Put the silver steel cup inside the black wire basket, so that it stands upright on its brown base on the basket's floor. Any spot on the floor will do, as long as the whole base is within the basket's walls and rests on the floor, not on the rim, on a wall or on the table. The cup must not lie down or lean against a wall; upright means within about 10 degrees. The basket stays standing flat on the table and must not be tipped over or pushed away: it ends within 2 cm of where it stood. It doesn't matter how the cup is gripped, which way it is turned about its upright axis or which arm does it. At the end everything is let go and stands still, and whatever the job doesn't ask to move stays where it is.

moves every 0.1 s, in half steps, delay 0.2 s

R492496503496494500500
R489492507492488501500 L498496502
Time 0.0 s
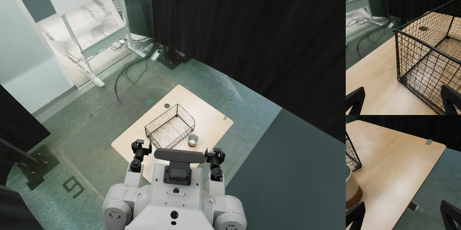C558 R577824381510538592599503488089e554811224 L457819395513534593599500487090e443810236

R475488515488476499500 L498498502
R470484523486470498500
R463484530483466496500
R459488533481464496500
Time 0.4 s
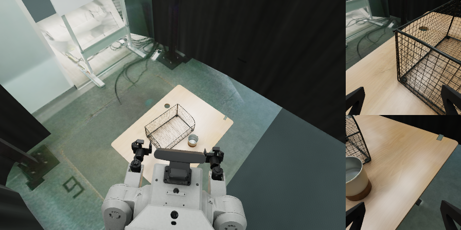C558 R571824382497546589600503502089e562812227 L457819395513534593599500487090e443810236

R457494533481460494500
R463496532483460490500e621502579
R467504534483462488500
R465508534480460486500e621486597
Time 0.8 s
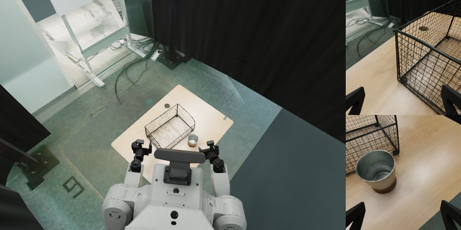C558 R562823386477556579597504526089e577814237 L457819395513534593599500487090e443810236

R476504535487468487500
R490502533491474487500
R499506524493482491500
R502506520495488494500
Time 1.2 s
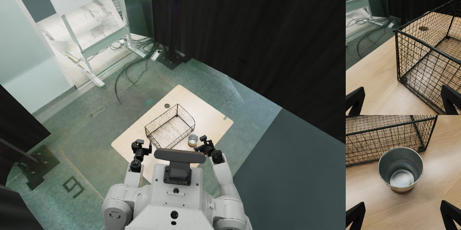C558 R552826391462568563586501551089e598812253 L457819395513534593599500487090e443810236

R507500513
R505500508e517494512
R504500504e513494507
R506500503
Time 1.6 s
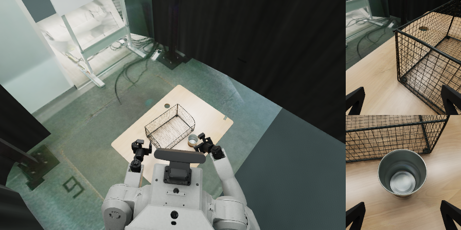C558 R551827393459570559583501556089e603810259 L457819395513534593599500487090e443810236

R509496507
R509496507
R505496506
R504500504
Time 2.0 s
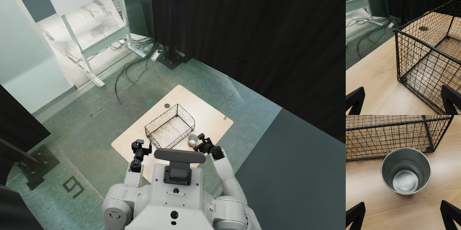C558 R551827392459570558582501557089e605810259 L457819395513534593599500487090e443810236

hold
hold
hold
hold
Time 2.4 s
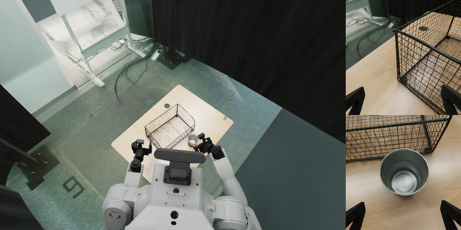C558 R551827393459570558583501556089e605810260 L457819395513534593599500487090e443810236

hold
R496508515
R493516529
R484528542
R475534543
R470534537
R473530531
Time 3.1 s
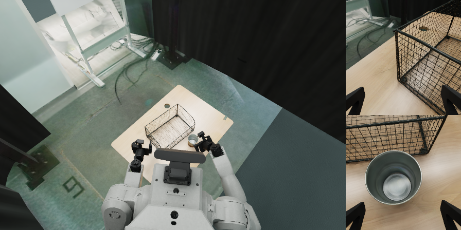C558 R551832399461571558583500556089e603811265 L457819395513534593599500487090e443810236

R483524524e495502525
R484520520e500500520
R485514512
R491510509
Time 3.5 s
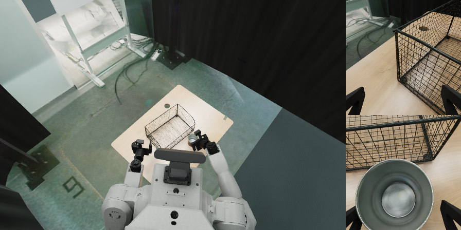C558 R547837404460571558583501556089e600812269 L457819395513534593599500487090e443810236

R490508505
R492504503
R492502501500500500476
R492500499500500500476
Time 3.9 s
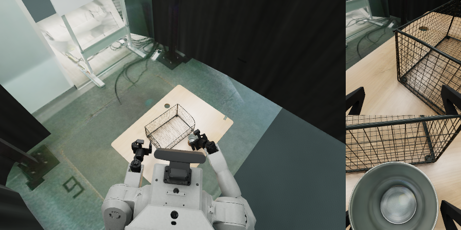C558 R546839406460571558583500556089e600812271 L457819395513534593599500487090e443810236

R494500499500500500488e506498501
R494500499500500500491e506498501
R494500499500498500491
R500500500500500500491
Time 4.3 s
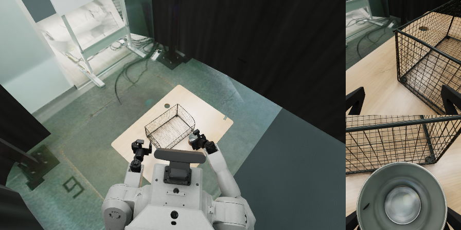C558 R545839406461571559583500555074e600812271 L457819395513534593599500487090e443810236

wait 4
R500484500502500502490
R502468498
R502436496509498507490
R506412497515496508490
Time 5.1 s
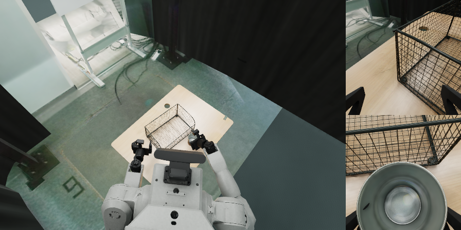C558 R545838405460571559583501556074e601812271 L457819395513534593599500487090e443810236

R508386497522492514490
R501374494522486518490
R481376506520484514490e541478524
R458384519517484510490e528482553
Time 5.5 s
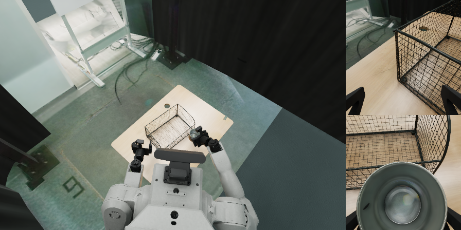C558 R546815406450558565580501560074e605810273 L457819395513534593599500487090e443810236

R420418543511482505490
R396452562506484501490
R371484568496482496490
R363492571489482491490e450486646
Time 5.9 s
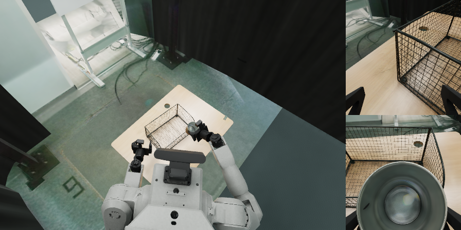C558 R537801410443552564574499567074e608807281 L457819395513534593599500487090e443810236

R368508579486482485490e451472656
R362522585486480479490e448458667
R368562583485480477490e446458653
R372596576483478476490e439460637
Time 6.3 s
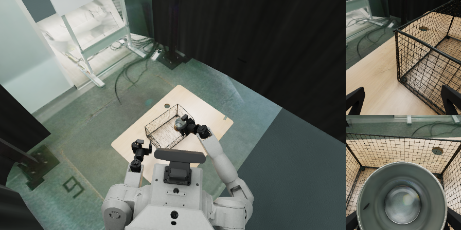C558 R517803418439558554567501574074e600807300 L457819395513534593599500487090e443810236

R398614557486484479490e444472599
R430614544490492485490e452486562
R470574523497498494490
R495538509
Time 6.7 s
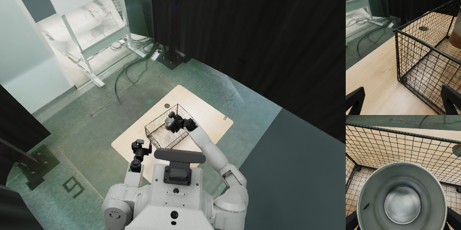C558 R497824429443571541558501581074e593802317 L457819395513534593599500487090e443810236

R506524503
R504514500
R498504496
hold
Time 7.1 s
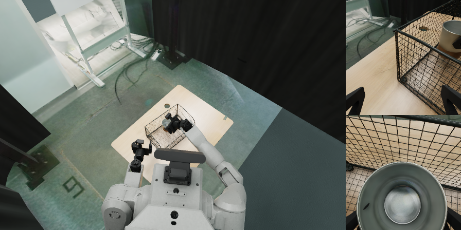C558 R497828430442571541559501581074e590802320 L457819395513534593599500487090e443810236

hold
R498516500
R500532500
R502540500
R502540496
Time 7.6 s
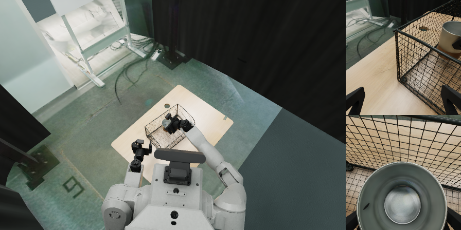C558 R497829431442570542559500581074e590803319 L457819395513534593599500487090e443810236

R500528496
R500514500
R498506502e507494507
Re507494507
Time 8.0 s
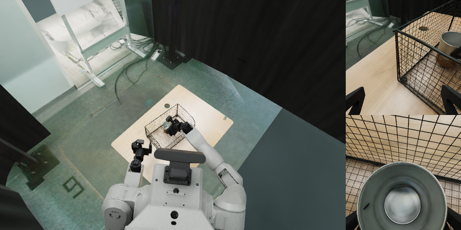C558 R498837430443571541559500581074e590803318 L457819395513534593599500487090e443810236

hold
hold
hold
hold
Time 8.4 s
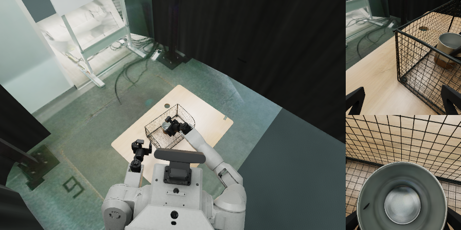C558 R496837430442570542559500581074e590803318 L457819395513534593599500487090e443810236

R500498502500500500516
R500498502500500500516
R502498500500500500512
hold
hold
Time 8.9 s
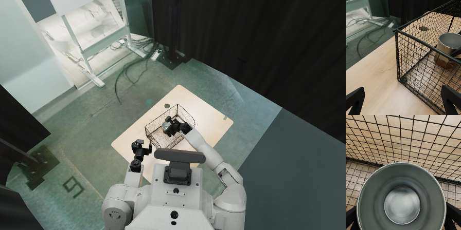C558 R496837430442570542559500581088e590803318 L457819395513534593599500487090e443810236

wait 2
R502496498
R504492498
R506480497
R506472495
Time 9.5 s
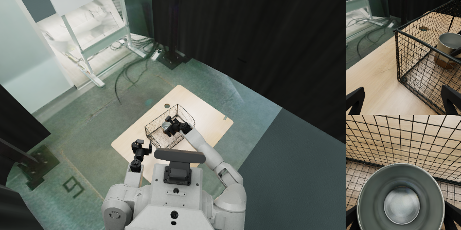C558 R496836430442570542559500581089e590803318 L457819395513534593599500487090e443810236

R504458496
R504448498e522482516
R502430500e523476524
R509416507
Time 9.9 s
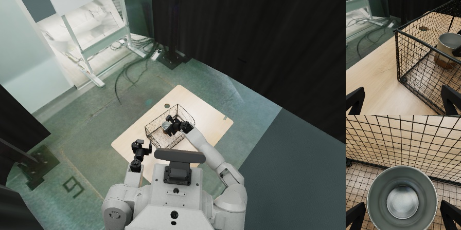C558 R497830428442570541559501581089e592802319 L457819395513534593599500487090e443810236

R505416508
R500418504
R500440500
R507454505e549446539
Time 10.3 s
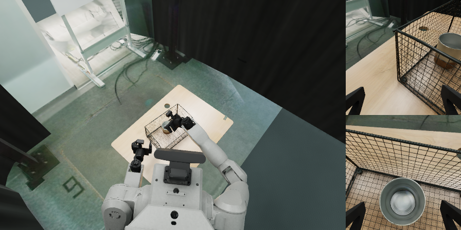C558 R497813429441570541559502581089e597797324 L457819395513534593599500487090e443810236

R511476507e533464527
R511488509
R505496506
R498504498
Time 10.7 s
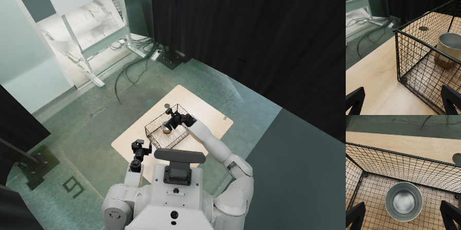C558 R498808429442570541559501581089e602791329 L457819395513534593599500487090e443810236

R498504496
hold
hold
hold
